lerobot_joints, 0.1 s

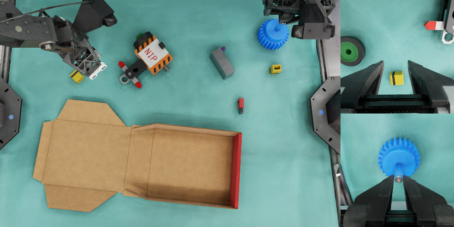R joints -54 -4 38 1 56 -145, 233 -297 95, 0 0 -100, 0 100 0, 12. L joints 23 -6 45 14 39 -28, 148 199 77, 22 -13 -97, -74 -67 -8, 34. Camera -160 13 786, 22 -2 -98, -1 -100 2
{"right_j1.pos": -53.9, "right_j2.pos": -4.0, "right_j3.pos": 37.7, "right_j4.pos": 1.1, "right_j5.pos": 56.4, "right_j6.pos": -144.6, "right_grip.pos": 18, "left_j1.pos": 22.8, "left_j2.pos": -5.6, "left_j3.pos": 44.9, "left_j4.pos": 13.9, "left_j5.pos": 39.1, "left_j6.pos": -28.4, "left_grip.pos": 52}

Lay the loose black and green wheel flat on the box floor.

{"right_j1.pos": -53.8, "right_j2.pos": -5.1, "right_j3.pos": 36.7, "right_j4.pos": 0.9, "right_j5.pos": 58.8, "right_j6.pos": -144.4, "right_grip.pos": 0, "left_j1.pos": 33.3, "left_j2.pos": -4.5, "left_j3.pos": 42.0, "left_j4.pos": 5.3, "left_j5.pos": 44.2, "left_j6.pos": -14.0, "left_grip.pos": 51}
